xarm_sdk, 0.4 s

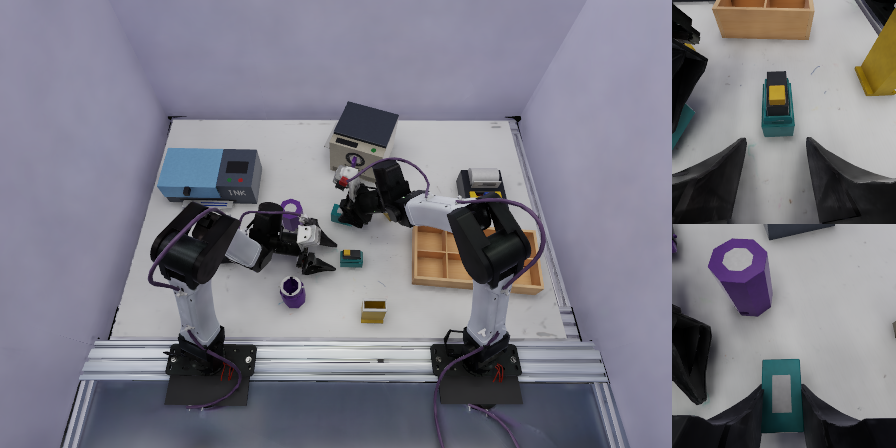R 368 -2 47, 25 81 -53, 95 -31 -1, 35. L 252 27 30, -5 -98 -21, -100 5 0, 61. Camera -150 10 957, 47 1 -88, 0 -100 -1
right.set_servo_cartesian([367.8, -2.3, 46.5, -179.0, -57.9, 71.4])
right.set_gripper_position(345)
left.set_servo_cartesian([251.6, 26.7, 30.1, -178.7, -77.8, -94.2])
left.set_gripper_position(603)

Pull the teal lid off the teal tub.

right.set_servo_cartesian([368.6, -1.8, 34.0, -178.9, -57.6, 71.8])
right.set_gripper_position(613)
left.set_servo_cartesian([251.5, 26.7, 30.0, -179.2, -77.8, -93.8])
left.set_gripper_position(610)
